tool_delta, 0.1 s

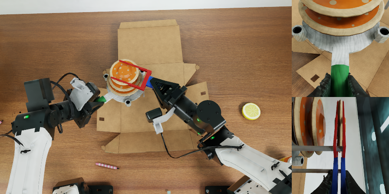R 3 632 289, -73 -2 68, 3 -100 -1, 11. L -171 698 259, 62 62 47, 62 -3 -78, 20. Camera 867, -3 93 36, 100 3 0

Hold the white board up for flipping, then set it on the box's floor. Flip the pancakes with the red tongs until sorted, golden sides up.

R506491502502502501489 L499496497501500499480
